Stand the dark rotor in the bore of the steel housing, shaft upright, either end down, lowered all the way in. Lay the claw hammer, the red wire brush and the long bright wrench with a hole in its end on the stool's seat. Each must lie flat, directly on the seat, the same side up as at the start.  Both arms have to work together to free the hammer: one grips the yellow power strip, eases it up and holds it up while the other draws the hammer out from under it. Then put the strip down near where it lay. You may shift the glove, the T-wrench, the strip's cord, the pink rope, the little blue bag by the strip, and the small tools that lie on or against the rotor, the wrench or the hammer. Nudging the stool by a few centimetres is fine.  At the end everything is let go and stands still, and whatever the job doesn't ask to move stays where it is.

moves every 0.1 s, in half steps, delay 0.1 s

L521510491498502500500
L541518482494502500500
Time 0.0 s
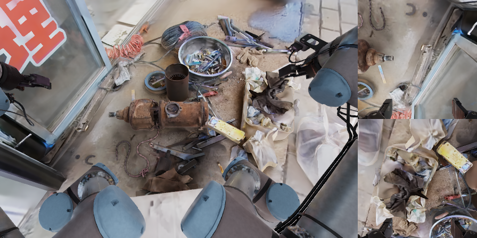C559 R598630372499588547400501496088 L373630362498588547400500495088

L578534465490506501500
L609548450486508501500
L636562438484510503500
L654570429480512503500
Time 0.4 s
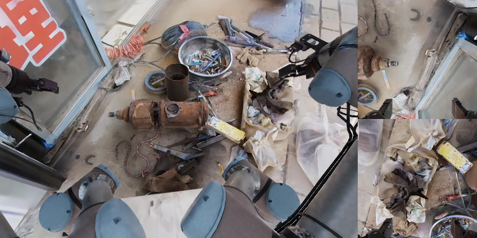C559 R598630372499588547400501496088 L381634359499590544400500497088

L665576424480512503500
L669578420478512503500
L673580418478512503500
L673580418478512503500
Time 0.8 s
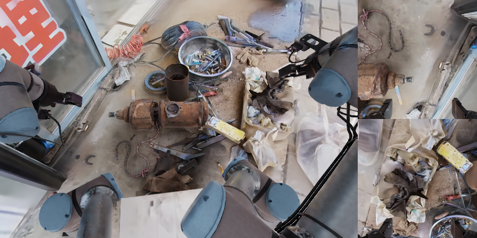C559 R598630372499588547400501496088 L400643350500593536400499502088

L673580418478512503500
L673580418478512503500
L673584420478512503500
L673588422478514503500
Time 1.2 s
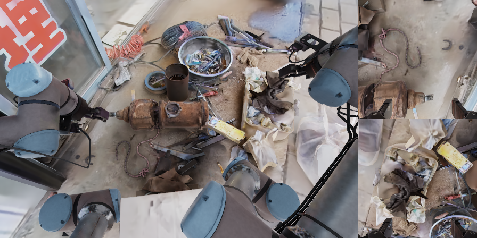C559 R598630372499588547400501496088 L422652341501596527400499507088

L669596428480514503500
L666604432480514503500
L664614438480512503500
L660622441478512503500
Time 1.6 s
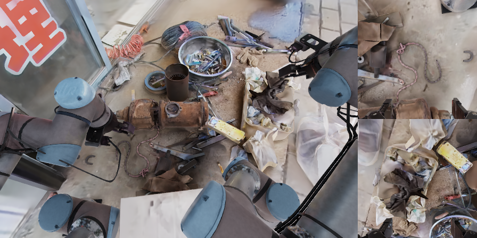C559 R598630372499588547400501496088 L442664332501598518401499513088

L655632449478512503500
L651638453478512503500
L643640460480512503500
L634640466482512503500
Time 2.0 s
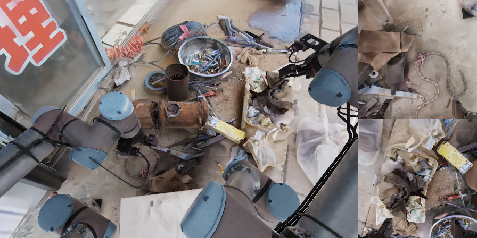C559 R598630372499588547400501496088 L461679326501600509402499518088

L612622473484510501500
L591602477486508501500
L561570484490504501500
L539544490494502502500
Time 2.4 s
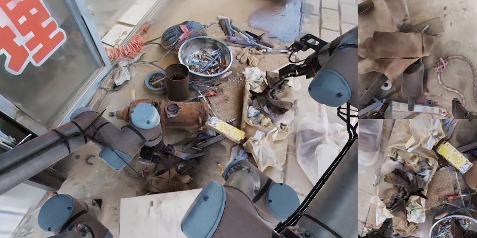C559 R598630372499588547400501496088 L476695323500600501403500522088

L520524493
L512510497
L506504498
L504500500
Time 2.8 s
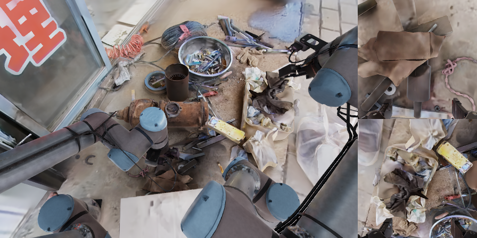C559 R598630372499588547400501496088 L478698322499600500403499522088

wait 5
L500520502500502498500
L502542502
L504582502500504500489
L504616504500504500489
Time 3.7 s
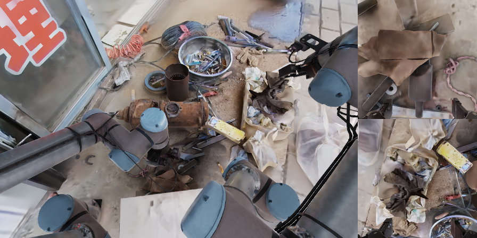C559 R598630372499588547400501496088 L479700322500600500403500523088

L504634502500504500487
L502642502
L498632494500504500492
L497622490
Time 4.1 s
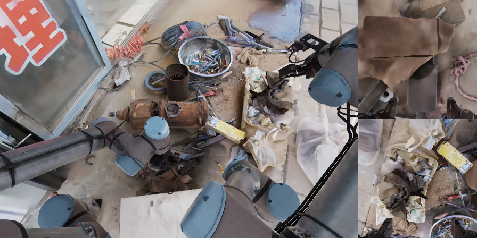C559 R598630372499588547400501496088 L480714323500600500403500524076

L493596480
L492574471
L491550475
L493530480
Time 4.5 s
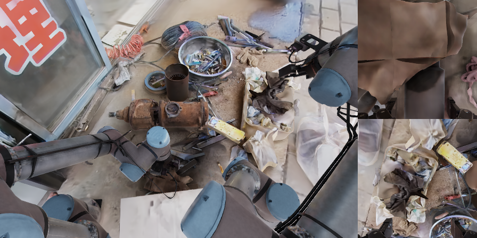C559 R598630372499588547400501496088 L479727321500600500403500526075

L495518488500500502460
L496510492500500502460
L496506496500498502460
L496504498
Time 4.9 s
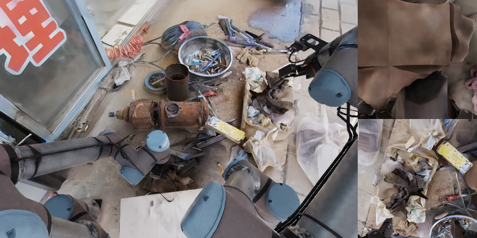C559 R598630372499588547400501496088 L479729320500600500403500526072

L498504498500500500460
L500502496498500500460
L500502496498500500460
L500502496498500500460
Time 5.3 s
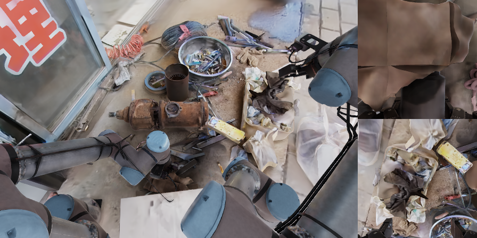C559 R598630372499588547400501496088 L478729320500600501403500525062

L500502496
L500502496
L500502496
L500502496
L502488504
L503474510
R482500505496496500500 L508462531
R465500512494492498500 L515448555
R431498522486484495500 L520420569494496496490
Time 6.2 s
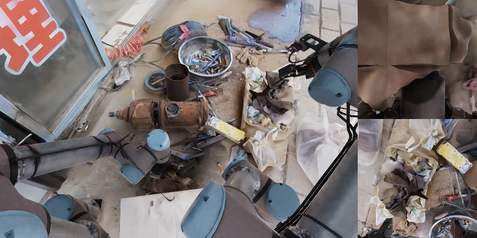C559 R598630372499589546400501495088 L479728320499600499403499525062

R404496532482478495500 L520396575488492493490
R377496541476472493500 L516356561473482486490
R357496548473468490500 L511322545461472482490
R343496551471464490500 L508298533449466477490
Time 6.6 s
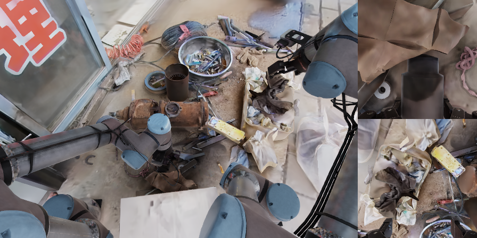C559 R588630375497592540401503487088 L481717328502600494402503522059

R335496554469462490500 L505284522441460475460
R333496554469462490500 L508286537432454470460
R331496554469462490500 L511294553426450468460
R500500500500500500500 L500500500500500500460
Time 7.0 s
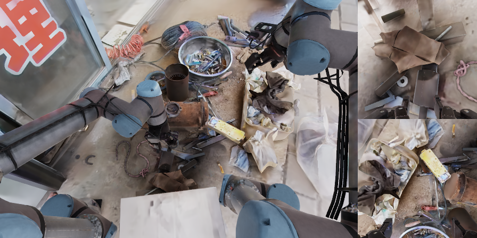C559 R566629383495597526405503470088 L482690333516594469402518501034

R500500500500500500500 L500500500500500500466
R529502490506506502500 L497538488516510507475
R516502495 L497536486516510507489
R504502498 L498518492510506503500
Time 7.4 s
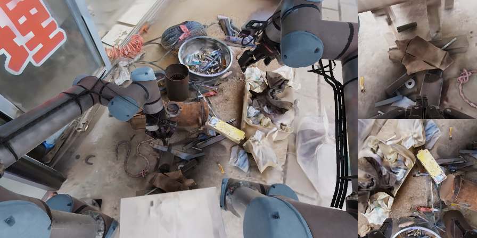C559 R566629383495597525405503469088 L482688333518592466402519498002

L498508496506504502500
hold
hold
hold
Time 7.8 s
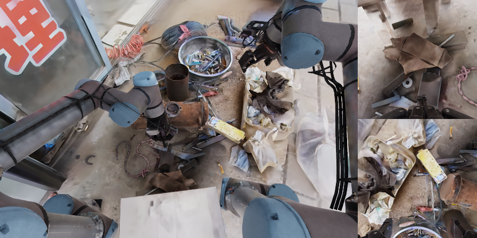C559 R566629383495597526405503469088 L482690333516594469402517501000

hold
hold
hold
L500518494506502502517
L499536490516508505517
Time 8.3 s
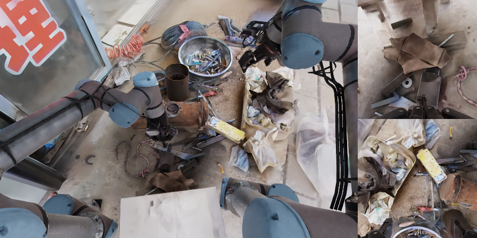C559 R566629383495597526405503469088 L482690332516594469401517501000

L499558482525512510536
L497574476531516512536
L496582474535518514540
L496588472537520516538
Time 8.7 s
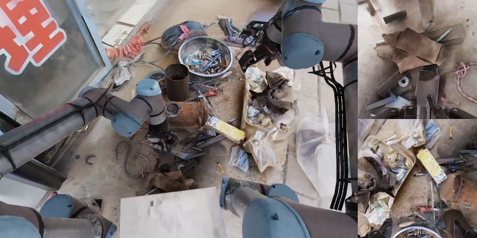C559 R566629383495597526405503469088 L482696331512597477401514507020

L496592472537518516540
L496596474537518516535
L497606478529514512536
L497614482523512509526
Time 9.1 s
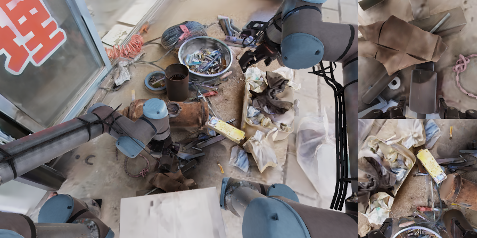C559 R566629383495597526405503469088 L481706328504600491401505516054

L499616488516508507518
L498616492510504505510
L498602494
L498586496
